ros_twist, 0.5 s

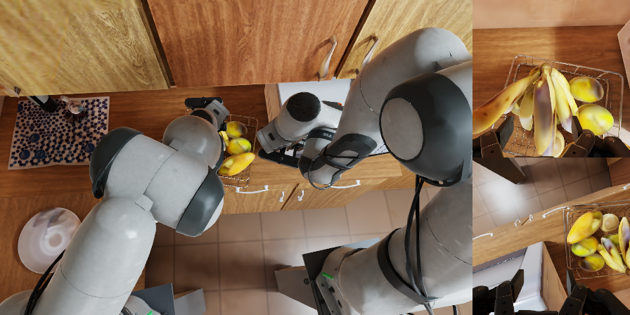R 417 -215 367, 15 0 -99, 47 88 7, 61. L 577 0 248, 39 -5 -92, -16 -99 -2, 78. Camera 67 -4 1306, 34 -7 -94, -20 -98 0

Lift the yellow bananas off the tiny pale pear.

right_twist: {linear: {x: 0.000, y: 0.007, z: -0.001}, angular: {x: 0.02, y: 0.01, z: 0.01}}
right_gripper: {position: 0.060}
left_twist: {linear: {x: 0.015, y: 0.004, z: -0.021}, angular: {x: -0.02, y: 0.02, z: 0.08}}
left_gripper: {position: 0.078}
